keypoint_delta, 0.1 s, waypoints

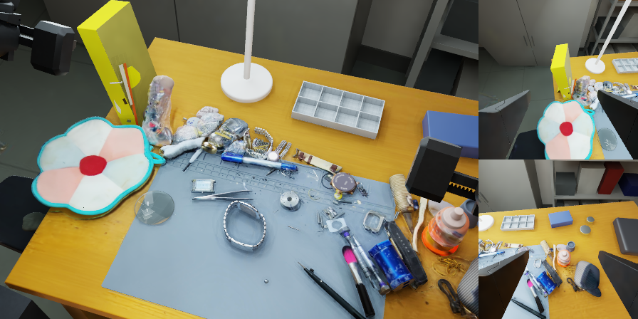R 293 478 318, 31 65 69, 92 -1 -40, 86. L -283 477 563, 30 64 71, 92 -1 -38, 86. Camera 759, 0 81 58, 100 0 0

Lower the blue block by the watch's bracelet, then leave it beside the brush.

R471539523515530475492542435
